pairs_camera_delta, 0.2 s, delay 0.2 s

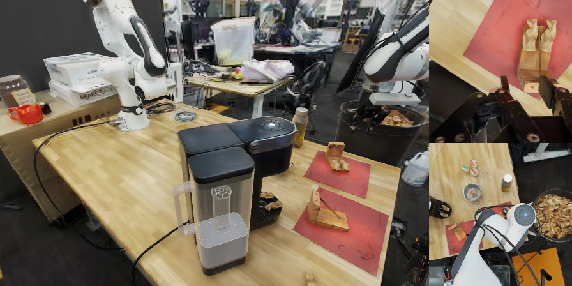R 558 -41 820, 0 86 51, -100 -2 3, 41. Camera 542, -2 -87 -50

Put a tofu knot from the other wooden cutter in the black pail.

position x=-34 y=+90 z=-18 rotation rx=-1.3 ry=-7.1 rz=-5.7 grip=+1
